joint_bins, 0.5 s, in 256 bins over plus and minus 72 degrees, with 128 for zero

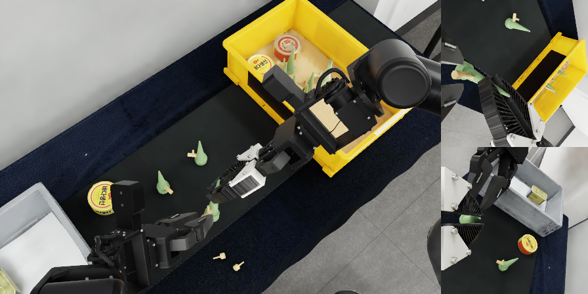R joints -24 -38 31 -106 -78 61 -7, 456 11 210, 28 68 -67, 53 -70 -48, 13. L joints -53 48 -81 -85 69 28 -29, 439 63 200, 10 -78 -62, -75 -47 47, 27. Camera 172 233 1117, 35 -29 -89, -64 -77 0

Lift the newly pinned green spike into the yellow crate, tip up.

128 128 128 128 128 128 128 0 145 131 132 130 128 98 127 81
